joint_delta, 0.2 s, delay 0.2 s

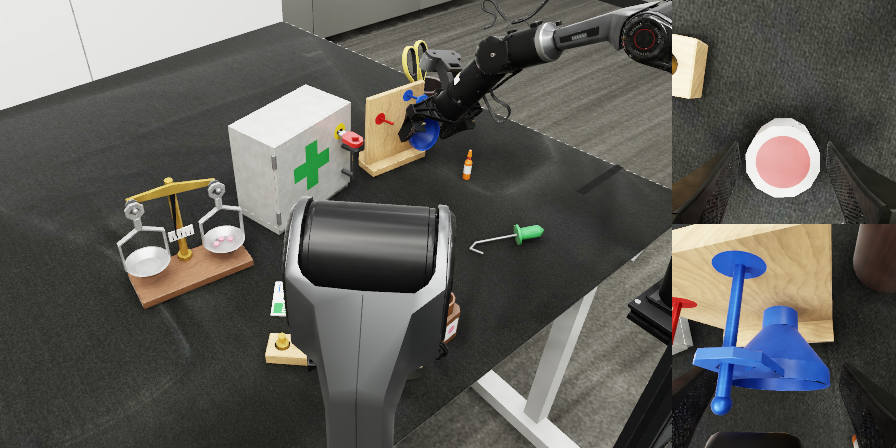R joints 4 111 -80 12 27 5, 504 -299 90, 54 12 -83, -17 -95 -25, 91. L joints -45 94 -34 16 19 -29, 197 125 26, 22 -15 -96, -57 -82 0, 61. Camera -143 470 685, 59 -50 -64, -65 -76 -1

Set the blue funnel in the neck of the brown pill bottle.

R500500499498503502470 L500500500500500500501
